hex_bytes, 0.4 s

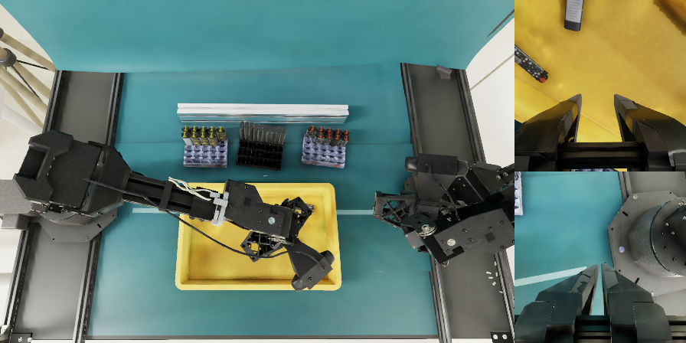R 329 634 137, 28 80 53, 96 -22 -18, 2. L 47 706 74, 1 100 4, -77 3 -63, 31. Camera 806, 1 96 29, 100 -1 0

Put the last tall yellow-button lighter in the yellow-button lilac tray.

7C38507E77E87CD7E9FC19897348CC7BB7379D2899
